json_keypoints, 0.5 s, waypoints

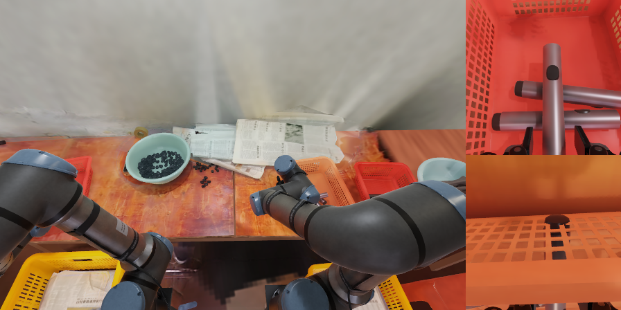R 415 -408 49, 4 -54 -84, 100 7 0, 43. L 402 712 45, 51 7 -86, 14 -99 0, 44. Camera -92 -52 964, 64 -1 -77, -2 -100 0
{"right": {"points": [410.2, -343.0, 149.7, 383.9, -410.1, 48.8, 446.7, -405.7, 49.1]}, "left": {"points": [340.6, 703.8, 147.7, 406.2, 680.5, 45.0, 397.5, 743.6, 44.8]}}

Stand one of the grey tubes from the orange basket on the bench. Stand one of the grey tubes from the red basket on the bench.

{"right": {"points": [410.1, -348.3, 140.2, 403.6, -414.2, 39.5, 426.4, -412.6, 39.5]}, "left": {"points": [346.2, 705.7, 138.8, 408.9, 701.8, 35.9, 406.1, 724.8, 35.9]}}
